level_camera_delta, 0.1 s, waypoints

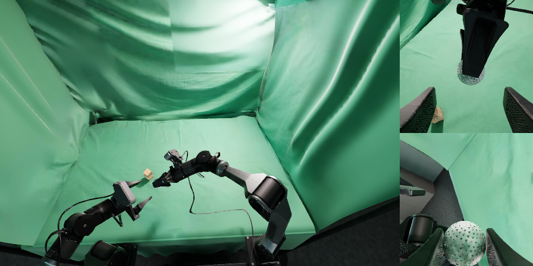R -172 690 324, -88 44 -20, 23 75 63, 39. L -217 659 275, 58 46 67, 60 31 -74, 66. Camera 896, 0 76 65, 100 1 0

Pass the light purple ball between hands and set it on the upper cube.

R501500500500500500495 L512510513500500500501
